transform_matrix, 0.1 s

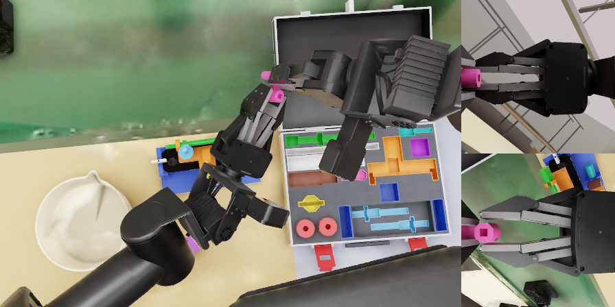R 381 -73 281, 41 55 -73, 31 66 68, 14. L 358 -50 267, 74 -62 26, -32 -66 -68, 26. Camera 190 50 904, 15 -3 -99, -22 -98 0
right matrix: -0.860 0.308 0.407 0.381 0.501 0.665 0.554 -0.073 -0.100 0.680 -0.726 0.281; gripper: 0.014
left matrix: -0.593 -0.317 0.740 0.358 -0.423 -0.659 -0.622 -0.050 0.685 -0.682 0.257 0.267; gripper: 0.026

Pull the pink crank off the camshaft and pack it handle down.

right matrix: -0.859 0.309 0.408 0.381 0.502 0.665 0.553 -0.074 -0.100 0.680 -0.726 0.281; gripper: 0.000
left matrix: -0.594 -0.315 0.740 0.339 -0.429 -0.654 -0.623 -0.030 0.680 -0.688 0.253 0.260; gripper: 0.024
